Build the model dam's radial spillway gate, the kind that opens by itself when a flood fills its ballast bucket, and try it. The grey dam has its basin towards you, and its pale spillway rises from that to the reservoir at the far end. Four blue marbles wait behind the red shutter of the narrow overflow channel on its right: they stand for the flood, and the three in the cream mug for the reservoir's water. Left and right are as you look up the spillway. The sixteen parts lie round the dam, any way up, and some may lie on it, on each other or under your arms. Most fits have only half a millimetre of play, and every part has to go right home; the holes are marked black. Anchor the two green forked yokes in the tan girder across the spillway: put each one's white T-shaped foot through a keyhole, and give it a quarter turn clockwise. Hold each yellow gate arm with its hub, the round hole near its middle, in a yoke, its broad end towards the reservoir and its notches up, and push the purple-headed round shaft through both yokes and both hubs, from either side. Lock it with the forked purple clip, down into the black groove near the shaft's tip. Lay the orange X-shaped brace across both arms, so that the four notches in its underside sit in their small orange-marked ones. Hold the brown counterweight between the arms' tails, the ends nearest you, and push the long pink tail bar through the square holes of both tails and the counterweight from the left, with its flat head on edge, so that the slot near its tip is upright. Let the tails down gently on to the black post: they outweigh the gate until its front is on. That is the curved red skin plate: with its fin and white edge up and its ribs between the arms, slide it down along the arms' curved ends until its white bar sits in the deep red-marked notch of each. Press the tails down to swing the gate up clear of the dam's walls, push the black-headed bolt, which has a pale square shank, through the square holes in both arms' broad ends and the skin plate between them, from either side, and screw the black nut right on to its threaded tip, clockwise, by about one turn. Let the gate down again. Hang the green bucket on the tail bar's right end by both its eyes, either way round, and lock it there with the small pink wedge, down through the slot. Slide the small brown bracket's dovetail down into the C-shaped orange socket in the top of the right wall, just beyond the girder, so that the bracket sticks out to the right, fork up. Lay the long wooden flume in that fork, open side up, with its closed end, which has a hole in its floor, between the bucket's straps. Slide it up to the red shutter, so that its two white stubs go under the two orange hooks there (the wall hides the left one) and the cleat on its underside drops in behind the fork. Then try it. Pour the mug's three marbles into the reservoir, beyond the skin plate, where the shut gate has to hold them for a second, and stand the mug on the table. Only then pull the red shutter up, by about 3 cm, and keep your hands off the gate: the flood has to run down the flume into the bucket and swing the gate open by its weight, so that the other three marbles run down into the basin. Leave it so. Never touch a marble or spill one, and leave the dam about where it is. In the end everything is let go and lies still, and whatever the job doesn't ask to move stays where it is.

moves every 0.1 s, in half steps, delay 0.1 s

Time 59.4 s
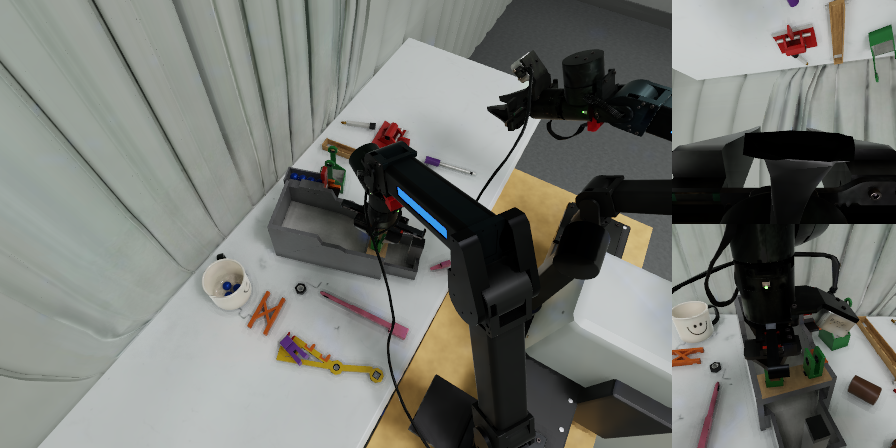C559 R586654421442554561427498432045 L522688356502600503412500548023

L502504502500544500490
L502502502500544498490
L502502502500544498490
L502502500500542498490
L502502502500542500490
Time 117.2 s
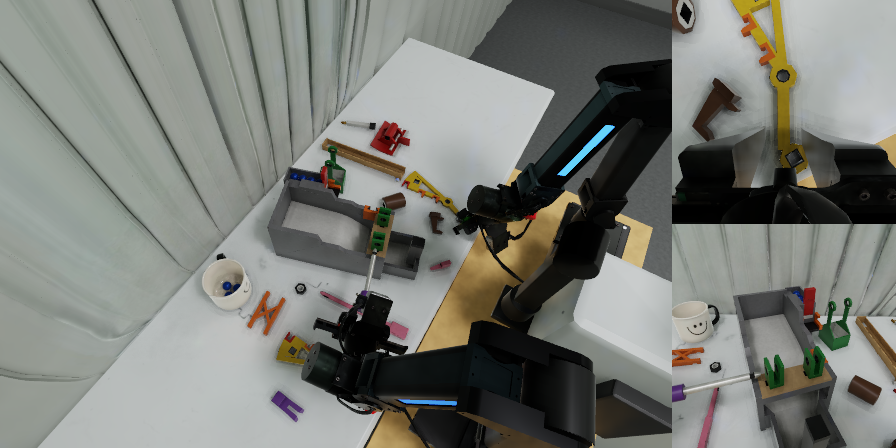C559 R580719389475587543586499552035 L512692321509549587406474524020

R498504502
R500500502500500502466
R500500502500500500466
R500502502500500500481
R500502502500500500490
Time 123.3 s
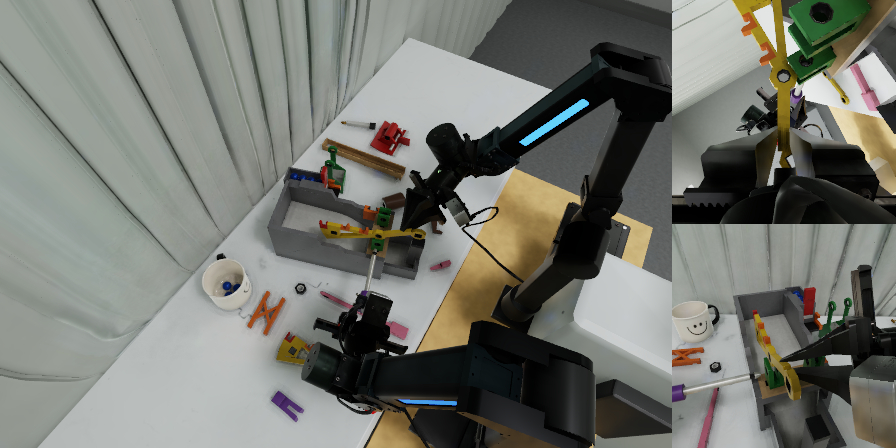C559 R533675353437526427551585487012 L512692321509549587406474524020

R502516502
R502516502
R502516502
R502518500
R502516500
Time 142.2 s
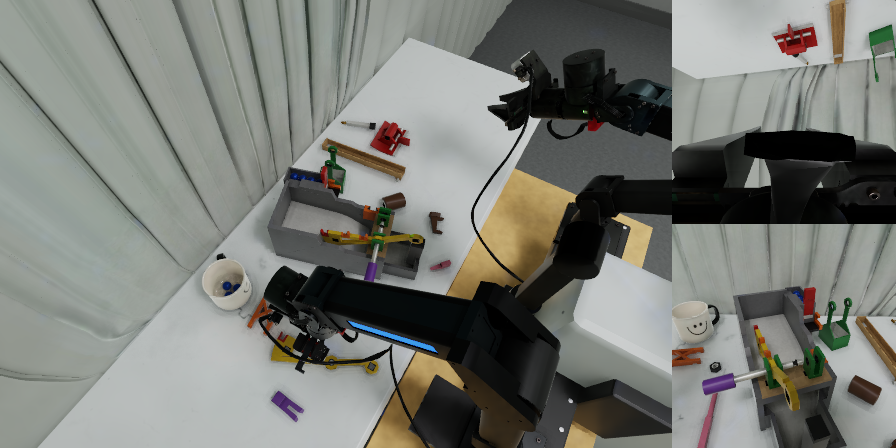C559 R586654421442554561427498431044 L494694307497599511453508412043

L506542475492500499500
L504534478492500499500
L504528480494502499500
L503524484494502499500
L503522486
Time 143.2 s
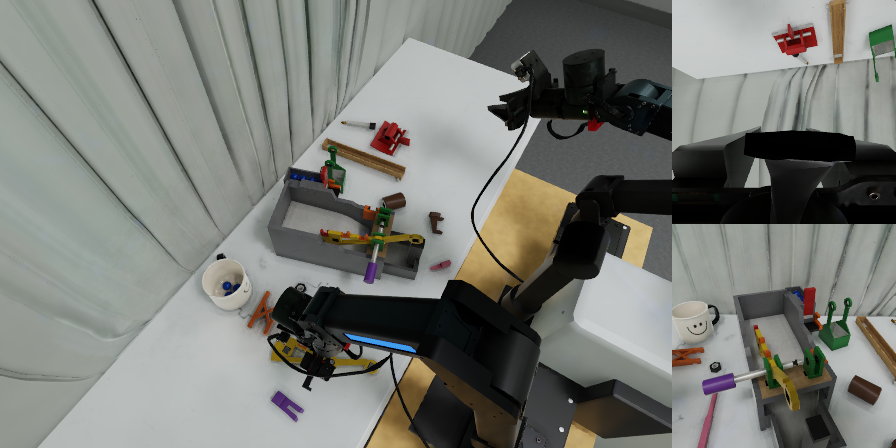C559 R586654421442554561427498431044 L496706301499600503454503411044

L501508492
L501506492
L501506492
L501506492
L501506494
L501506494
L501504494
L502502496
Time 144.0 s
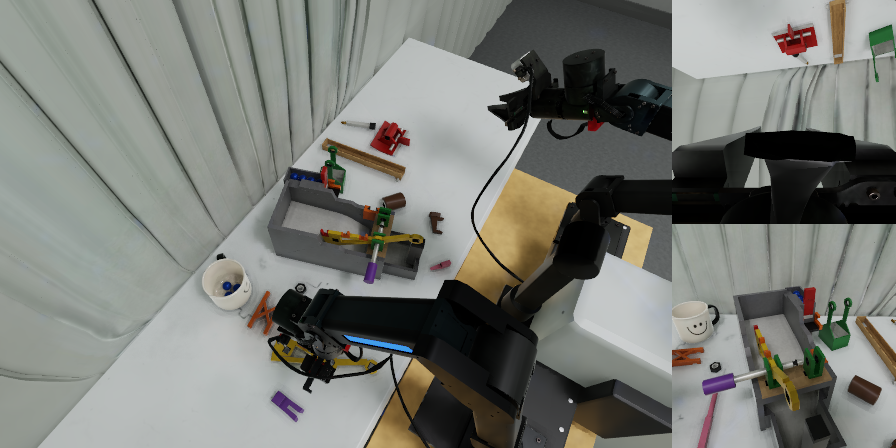C559 R586654421442554561427498431044 L496707299500600502453502411044

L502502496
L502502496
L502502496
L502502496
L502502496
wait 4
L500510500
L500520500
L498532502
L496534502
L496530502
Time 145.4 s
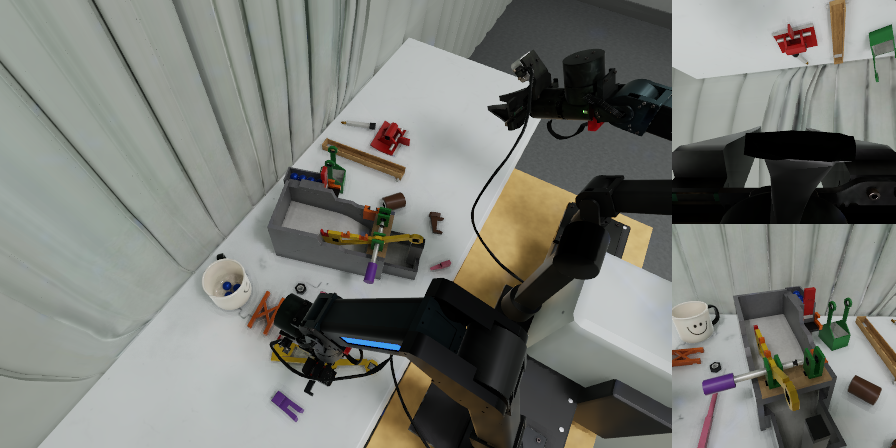C559 R586654421442554561427498431044 L497712299501600501453501412044

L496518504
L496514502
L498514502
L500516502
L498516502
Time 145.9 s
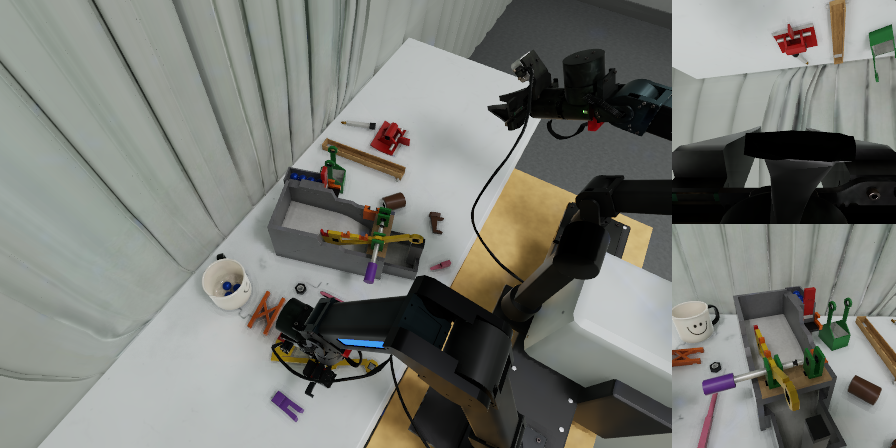C559 R586654421442554561427498432044 L497716299500600501453501412044

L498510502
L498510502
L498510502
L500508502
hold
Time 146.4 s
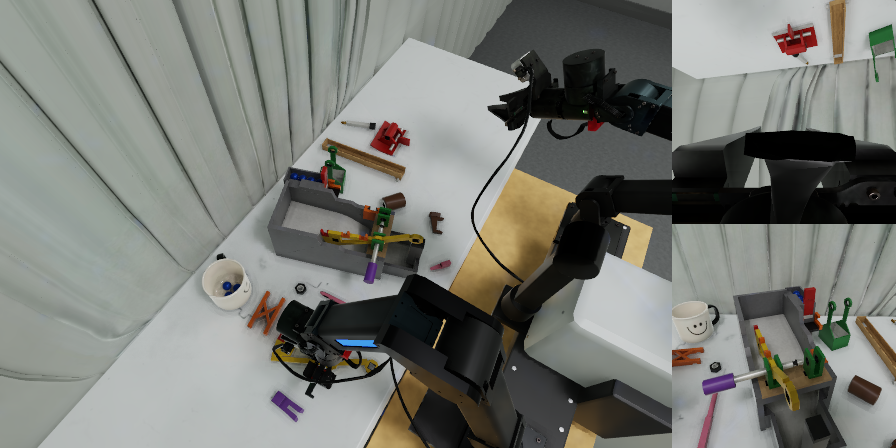C559 R586654421442554561427498432044 L497719299500600501453501412044

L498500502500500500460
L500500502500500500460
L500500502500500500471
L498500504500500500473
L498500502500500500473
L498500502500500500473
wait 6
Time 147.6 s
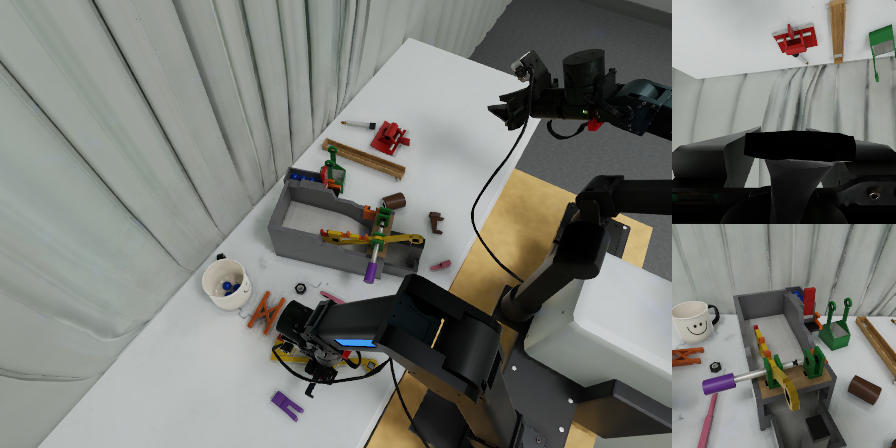C559 R586654421442554561427498431044 L496719299500600501453501412028

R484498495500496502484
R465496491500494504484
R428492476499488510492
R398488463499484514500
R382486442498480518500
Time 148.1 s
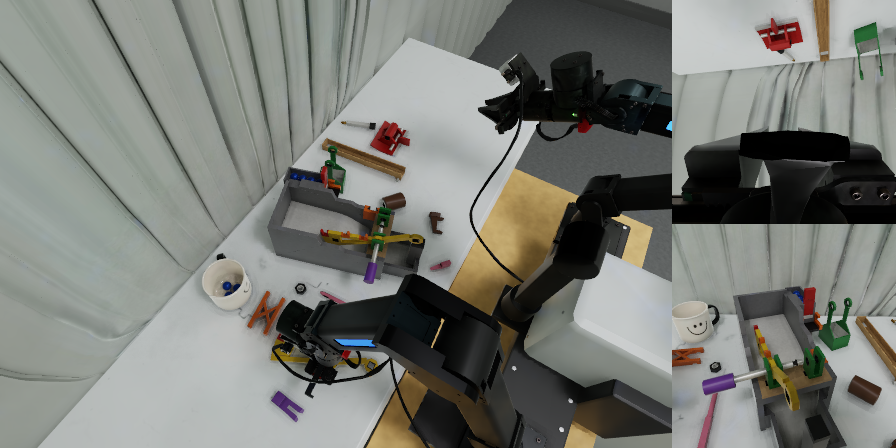C559 R576653417436552556433497426029 L496719299500600501453501412028

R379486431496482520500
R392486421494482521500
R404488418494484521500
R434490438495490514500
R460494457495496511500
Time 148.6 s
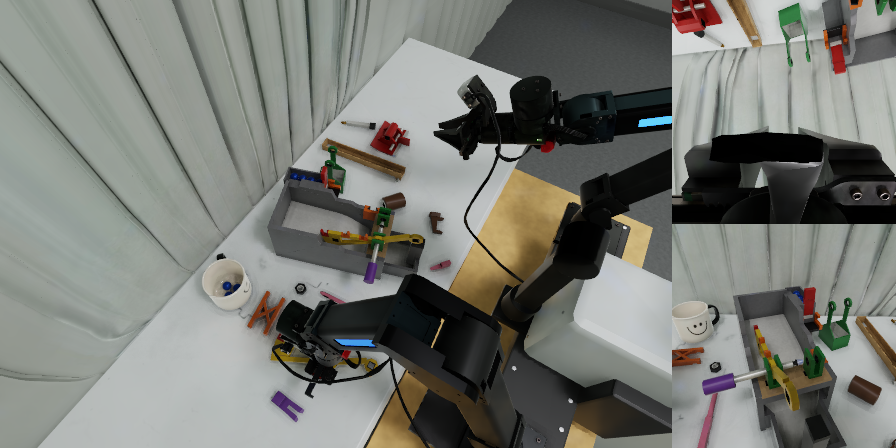C559 R552652400421545542447487416029 L496719299500600501453501412028

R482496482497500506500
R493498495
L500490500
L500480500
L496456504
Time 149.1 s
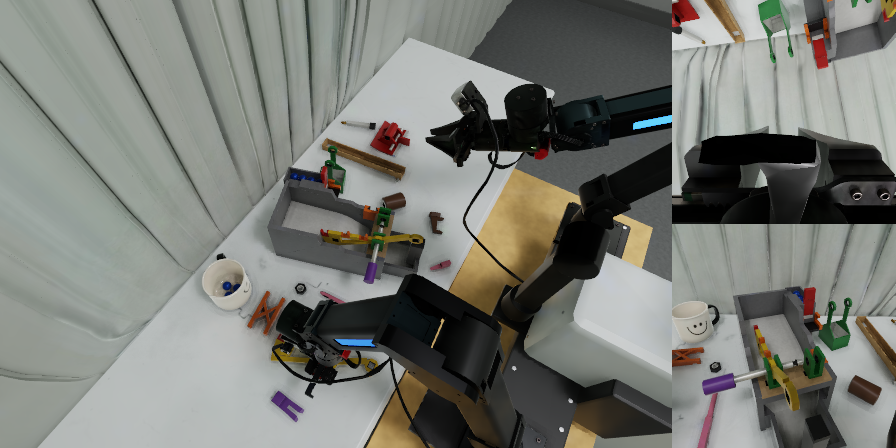C559 R547651395418542540450484415029 L496719299500600501453501412028

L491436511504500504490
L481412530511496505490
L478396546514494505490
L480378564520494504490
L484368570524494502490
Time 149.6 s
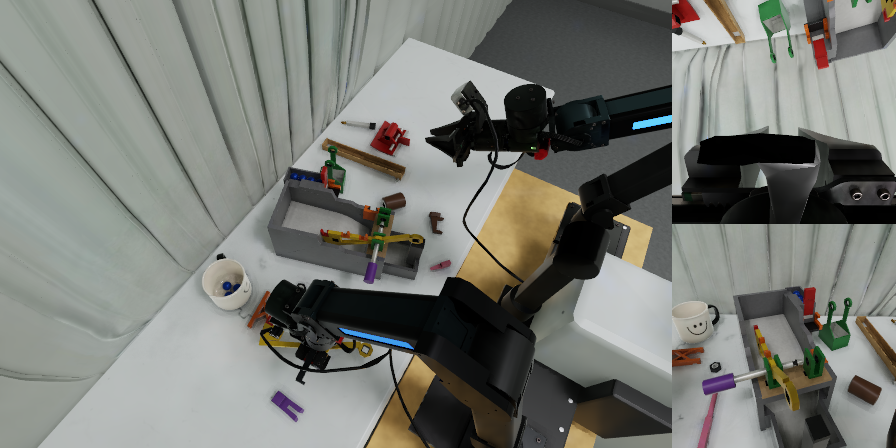C559 R547651395418542540450483415029 L492700305497600507455505411028

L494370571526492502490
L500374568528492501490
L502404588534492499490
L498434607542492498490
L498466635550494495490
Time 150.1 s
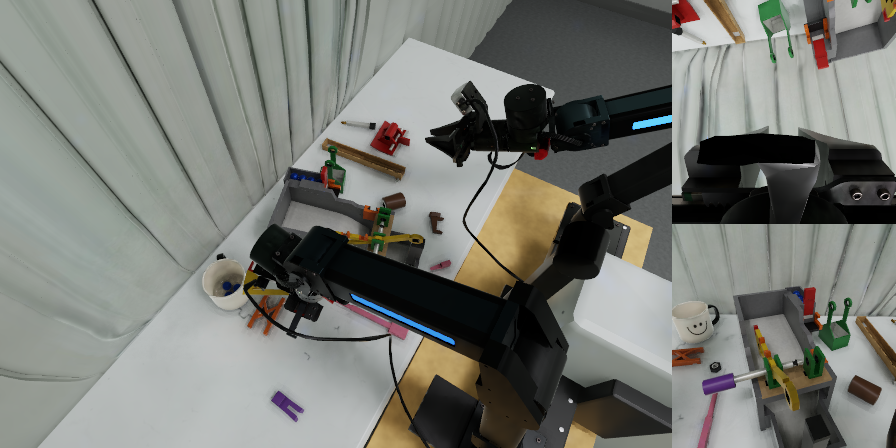C559 R547651395418542540450483415029 L489674324494596528460524412028

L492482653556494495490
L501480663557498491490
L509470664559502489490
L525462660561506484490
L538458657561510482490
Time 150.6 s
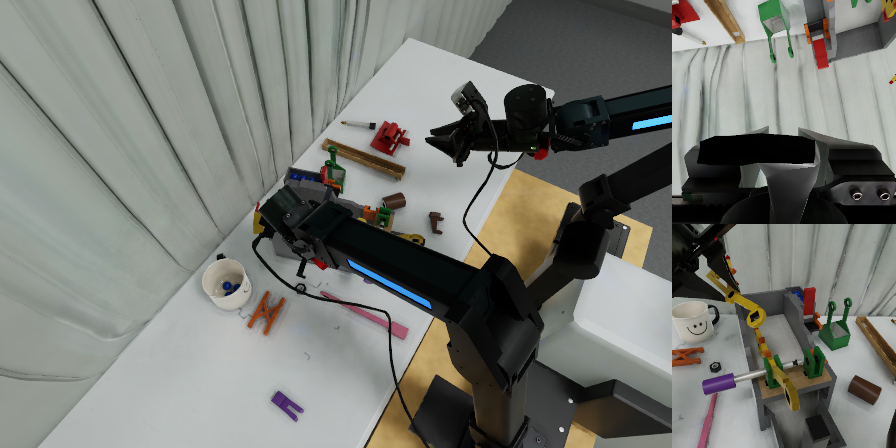C559 R547651395418542540450483415029 L492672358501577564466560428028

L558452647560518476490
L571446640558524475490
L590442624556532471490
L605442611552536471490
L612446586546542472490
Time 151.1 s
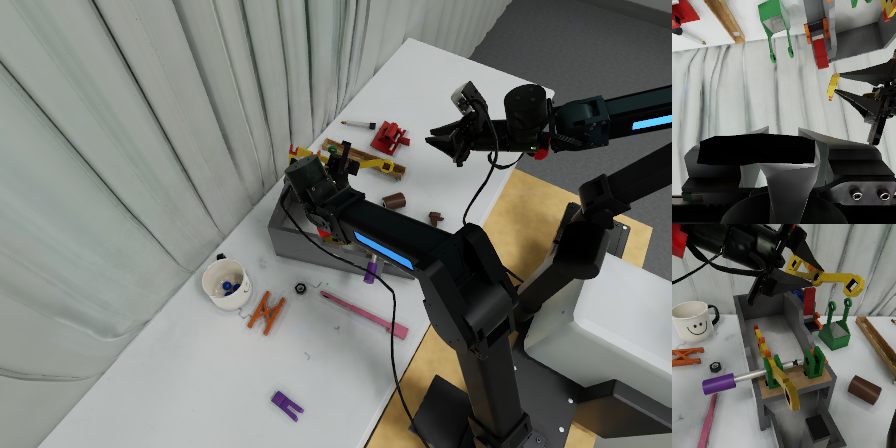C559 R547651395418542540450483415029 L509665390527543586475590464028

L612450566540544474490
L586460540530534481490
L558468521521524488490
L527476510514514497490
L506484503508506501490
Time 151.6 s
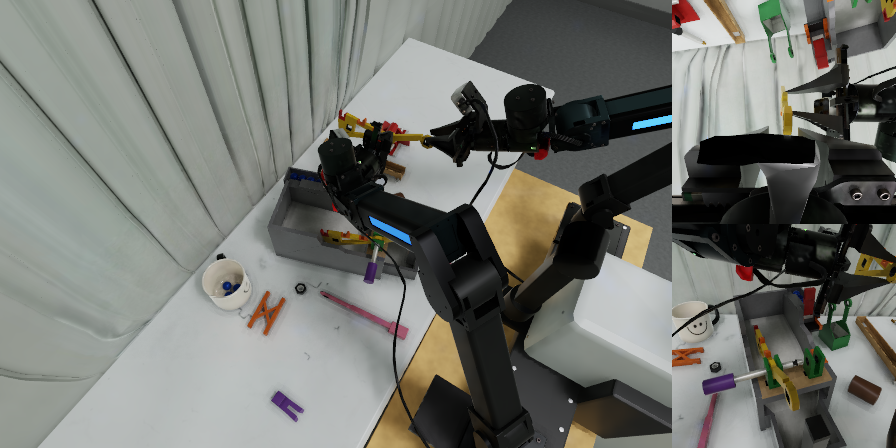C559 R547651395418542540450483415029 L530659403554517582487598489028

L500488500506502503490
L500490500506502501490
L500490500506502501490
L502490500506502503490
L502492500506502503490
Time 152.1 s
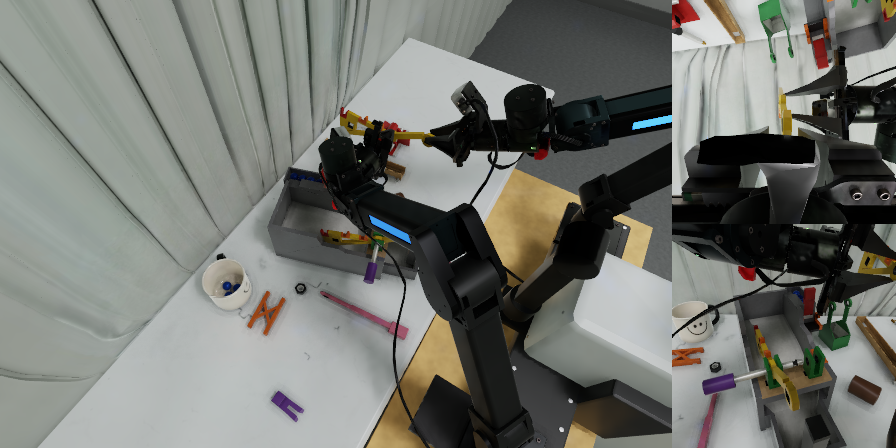C559 R547651395418542540450483415029 L530659403555516582487599490028

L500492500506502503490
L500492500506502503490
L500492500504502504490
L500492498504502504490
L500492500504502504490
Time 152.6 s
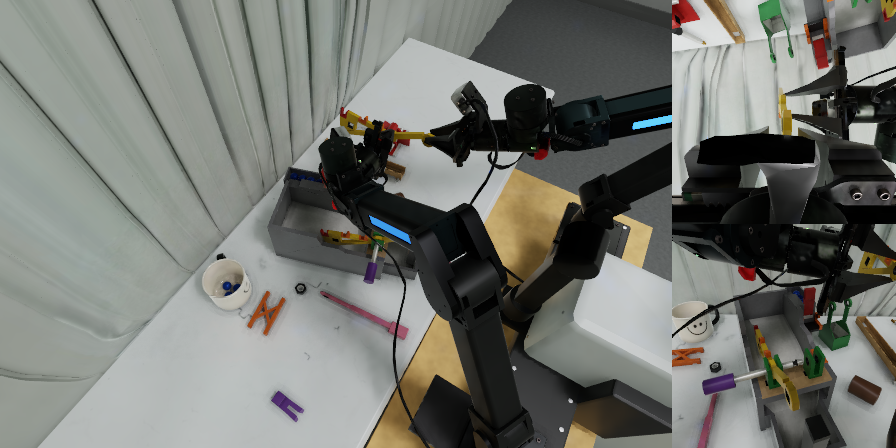C559 R547651395418542540450483415029 L530659403555516582487599490028

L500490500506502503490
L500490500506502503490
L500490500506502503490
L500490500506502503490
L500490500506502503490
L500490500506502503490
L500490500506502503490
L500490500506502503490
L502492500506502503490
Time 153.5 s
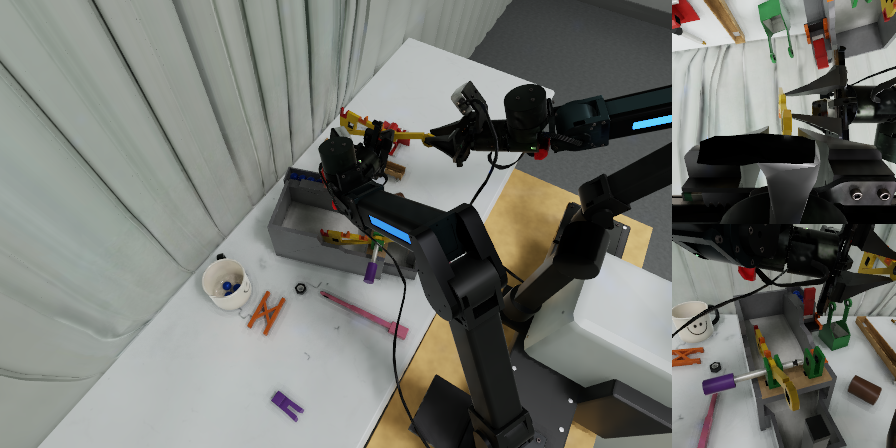C559 R547651395418542540450483415029 L530659403555516582487599490028

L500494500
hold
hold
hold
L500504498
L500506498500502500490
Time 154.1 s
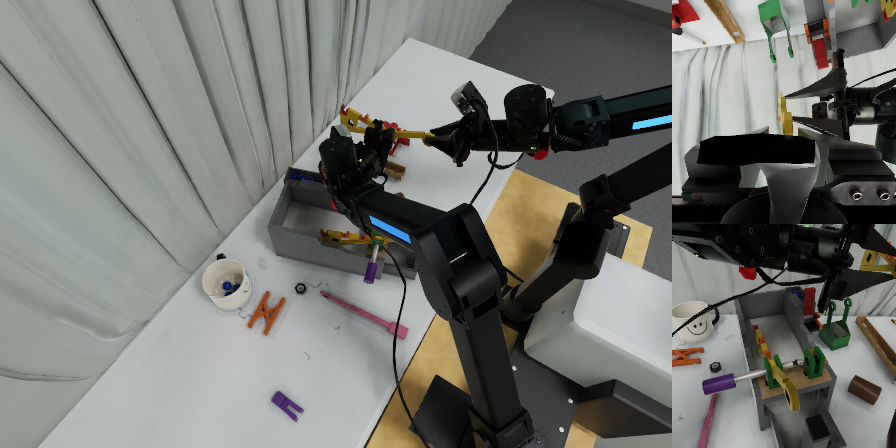C559 R547651395418542540450483415029 L530658403555514582486599492028

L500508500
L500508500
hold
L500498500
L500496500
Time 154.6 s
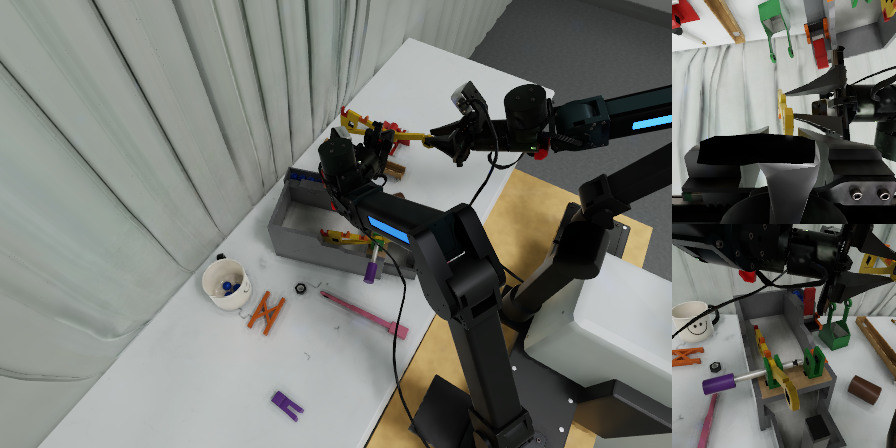C559 R547651395418542540450483415029 L530659403556514582486599492028

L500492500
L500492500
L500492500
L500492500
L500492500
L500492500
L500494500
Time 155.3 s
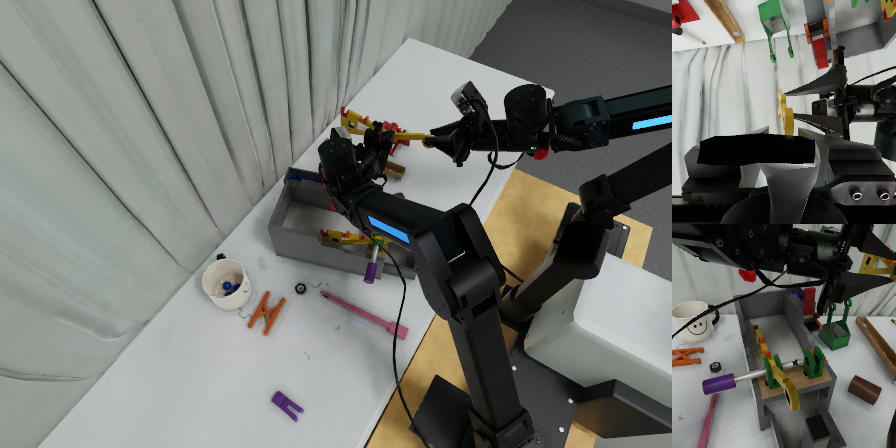C559 R547651395418542540450483415029 L530659403556515582486599492028

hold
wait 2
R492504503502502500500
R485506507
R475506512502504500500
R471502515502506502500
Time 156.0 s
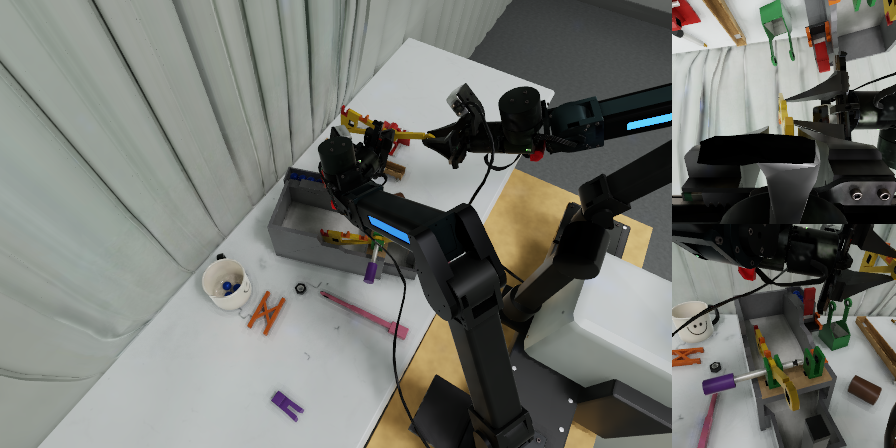C559 R545653395419543541449484416029 L530658403556515582486599492028

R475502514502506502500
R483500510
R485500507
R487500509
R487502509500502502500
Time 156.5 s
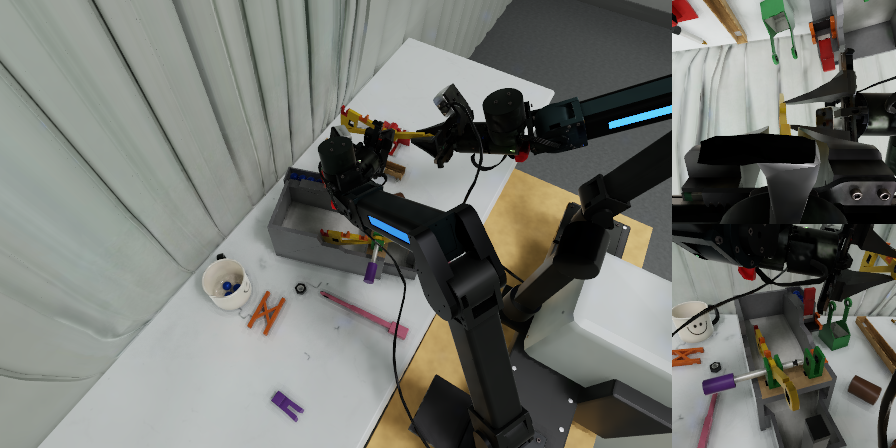C559 R540654397421543543447485417029 L530658403556514582486599492028

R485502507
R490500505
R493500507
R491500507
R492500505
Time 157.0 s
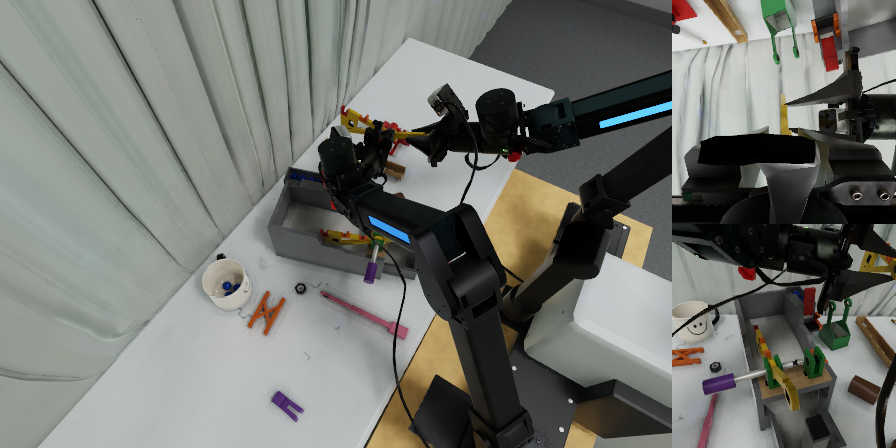C559 R538655399421543544446485417029 L530658403556514582486599492028

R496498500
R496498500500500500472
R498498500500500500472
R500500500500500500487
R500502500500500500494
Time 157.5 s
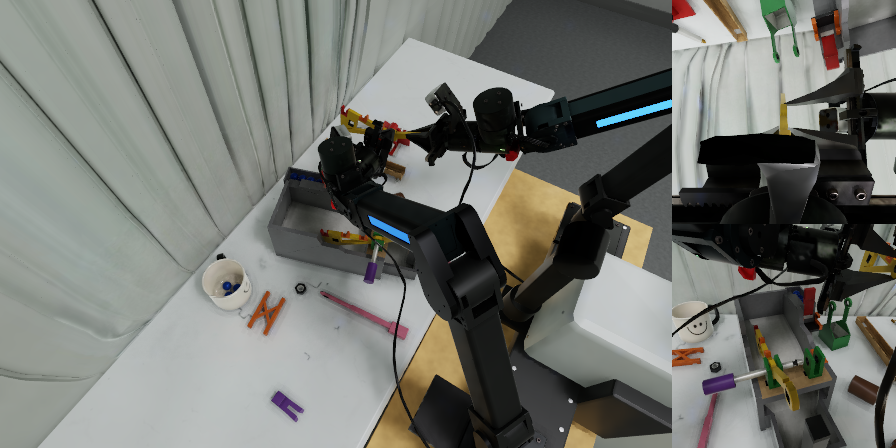C559 R537655399421543544446485417008 L530658403556514582486599492028

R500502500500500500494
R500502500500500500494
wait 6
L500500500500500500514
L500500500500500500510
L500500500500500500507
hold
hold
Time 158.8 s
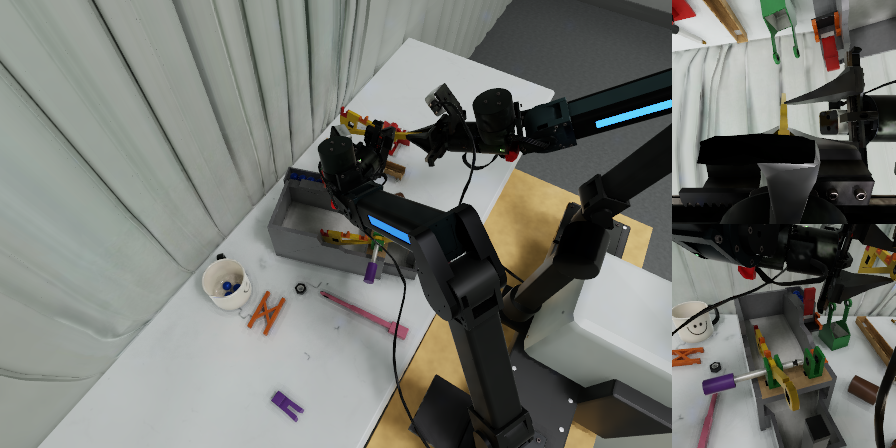C559 R537655399421543544446485417008 L530658403556514582486599492037

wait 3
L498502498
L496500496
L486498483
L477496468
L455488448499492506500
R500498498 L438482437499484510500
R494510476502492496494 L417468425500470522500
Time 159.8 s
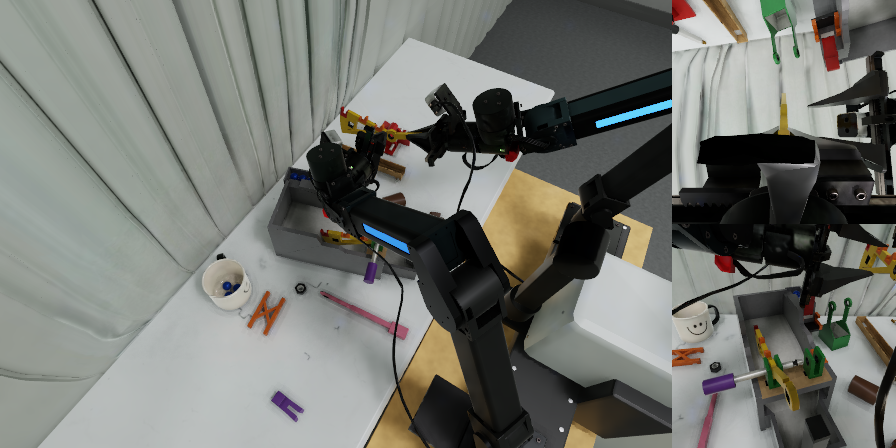C559 R537655399421543544446485417008 L523655396552515584484598492037

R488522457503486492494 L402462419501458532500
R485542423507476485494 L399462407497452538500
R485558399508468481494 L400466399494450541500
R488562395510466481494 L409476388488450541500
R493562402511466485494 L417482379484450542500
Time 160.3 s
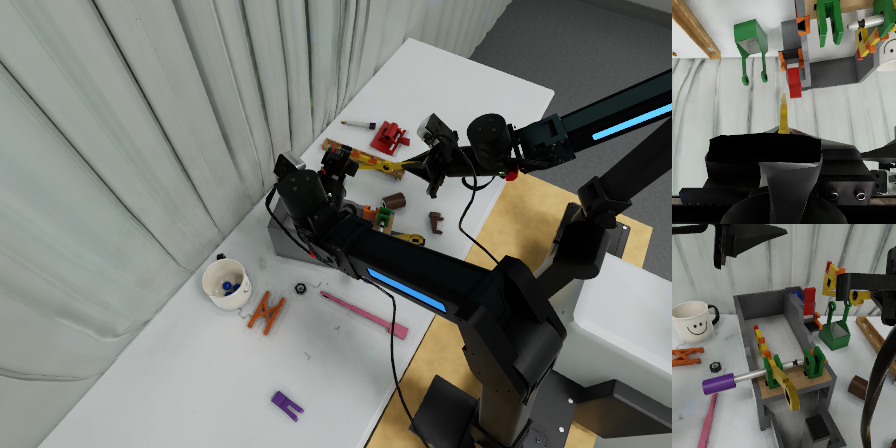C559 R534662385419548533458491410008 L502644376519524595463592484037

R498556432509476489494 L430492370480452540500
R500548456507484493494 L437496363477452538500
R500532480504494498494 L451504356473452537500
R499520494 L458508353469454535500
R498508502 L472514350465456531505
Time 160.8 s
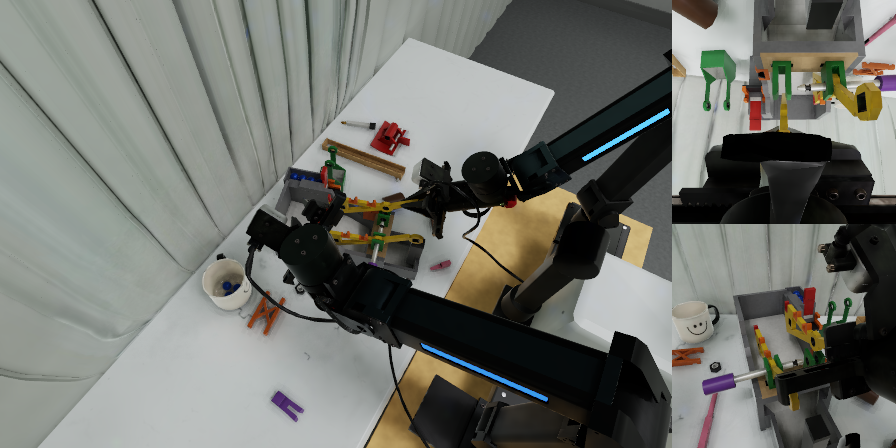C559 R534675369418554521475499403008 L485639340466537587447569450037

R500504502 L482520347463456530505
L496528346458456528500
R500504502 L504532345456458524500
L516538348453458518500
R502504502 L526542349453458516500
